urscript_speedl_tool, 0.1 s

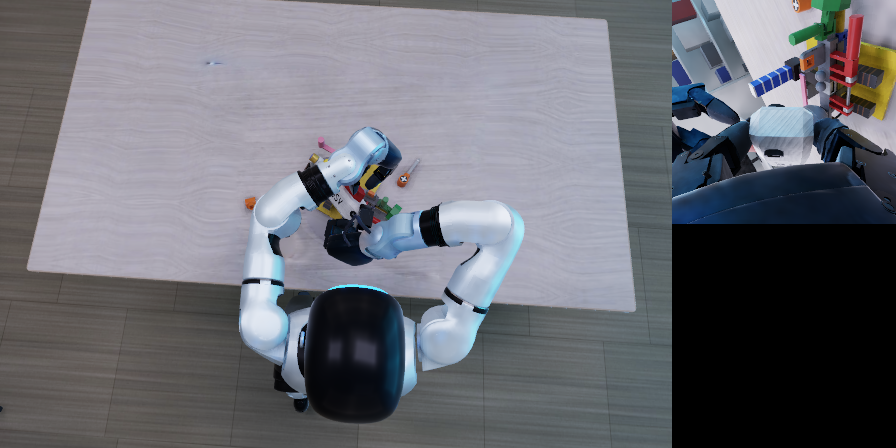R 45 807 205, 13 49 86, -43 81 -40, 44, tips -20 62 129, -18 115 127, -51 51 54. L 52 767 257, -43 78 -45, 69 61 39, 36, tips 4 60 127, 5 105 133, 43 43 56. Camera 996, 0 97 23, 100 0 0

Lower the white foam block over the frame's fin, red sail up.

speedl(in_tool([0.000, 0.000, 0.000, 0.00, 0.00, 0.00]), a=5) # right
rq_move(255) # right
set_thumb([0.000, 0.000, 0.000]) # right
set_index([0.000, 0.000, 0.000]) # right
set_middle([0.000, 0.000, 0.000]) # right
speedl(in_tool([0.000, 0.000, 0.000, 0.00, 0.00, 0.00]), a=5) # left
rq_move(166) # left
set_thumb([0.000, 0.000, 0.000]) # left
set_index([0.000, 0.000, 0.000]) # left
set_middle([0.000, 0.000, 0.000]) # left
